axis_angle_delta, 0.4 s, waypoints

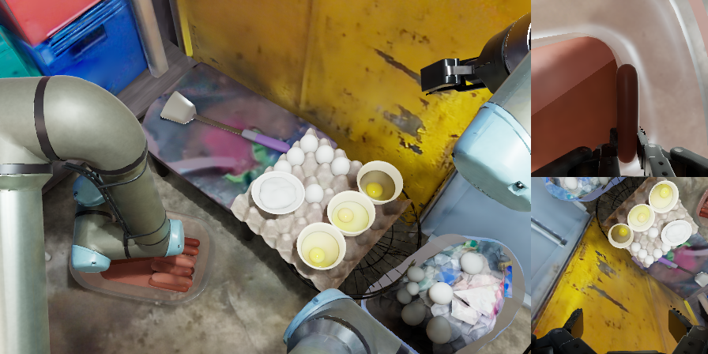R 371 -264 727, 48 -1 -88, -2 100 -2, 87. L 462 378 23, 7 12 -99, 48 86 14, 21. Camera -17 16 1232, 46 -3 -89, -4 -100 1

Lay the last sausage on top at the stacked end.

right gripper: 8.7
left position: 0.0 -0.5 3.0; rotation: -0.55 0.62 -0.56 0.4; gripper: 2.1
